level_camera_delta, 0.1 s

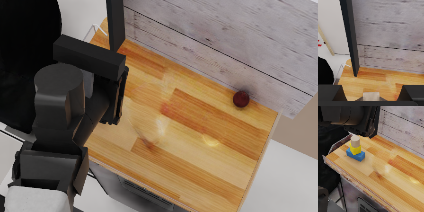R -78 667 288, 31 47 83, 94 0 -35, 26. Camera 791, 0 94 35, 100 0 0

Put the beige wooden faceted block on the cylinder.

R487488496502509500485
